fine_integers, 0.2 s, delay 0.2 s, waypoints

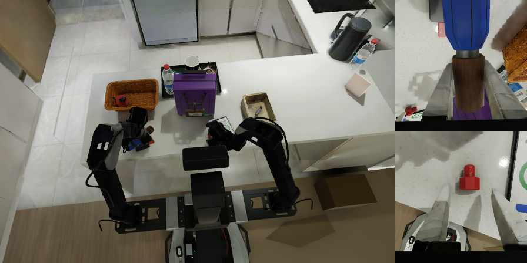R 342 -77 37, 56 21 -80, 36 -93 1, 50. L 364 257 112, 41 0 -91, 78 51 36, 34. Camera -141 27 1065, 46 -3 -89, -10 -100 -2
34226,-7697,3682,-28296,-5286,-9472,4953,36394,25679,11210,13685,23949,2985,3403

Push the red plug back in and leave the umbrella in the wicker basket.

34861,-7356,2482,-28320,-5330,-9371,5044,36404,25783,11228,13758,23823,3037,0
